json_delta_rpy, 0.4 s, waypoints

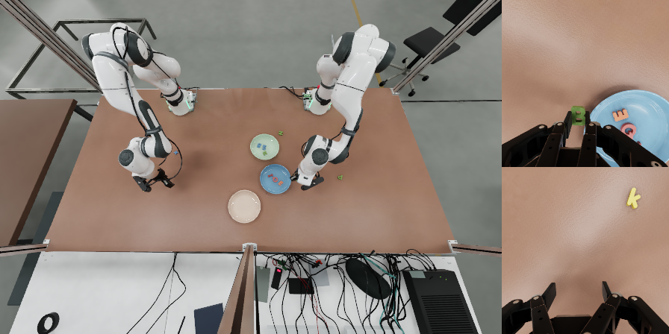R 603 -488 77, 4 4 -100, -70 -72 -5, 74. L 581 298 75, -1 -3 -100, 45 -89 2, 24. Camera 854 30 1051, -33 -1 -94, 0 100 -1

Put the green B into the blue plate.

{"right": {"position": {"x": 17.9, "y": -66.2, "z": 3.8}, "rotation": {"roll": 0.5, "pitch": 0.9, "yaw": -7.4}, "grip": 0.83}, "left": {"position": {"x": -15.5, "y": -50.8, "z": -6.3}, "rotation": {"roll": 2.0, "pitch": -0.5, "yaw": -4.1}, "grip": 0.00}}
